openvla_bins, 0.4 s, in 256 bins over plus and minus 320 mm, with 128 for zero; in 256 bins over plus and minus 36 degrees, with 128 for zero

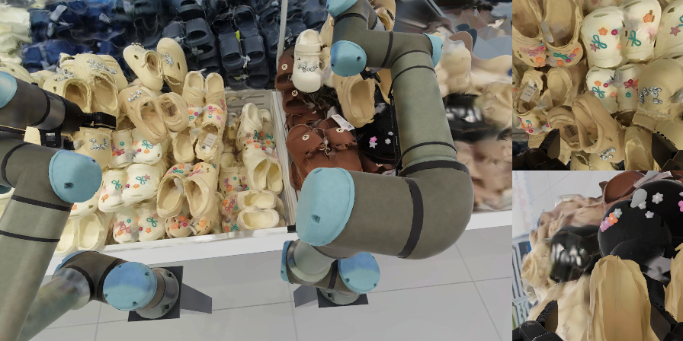R 413 -290 786, 71 30 64, -70 27 66, 88. L -422 -116 700, -3 2 100, -100 4 -3, 88. Camera 1891, -1 -50 -87

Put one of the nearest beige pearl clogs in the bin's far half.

126 120 130 129 141 121 255 128 128 128 128 128 128 255
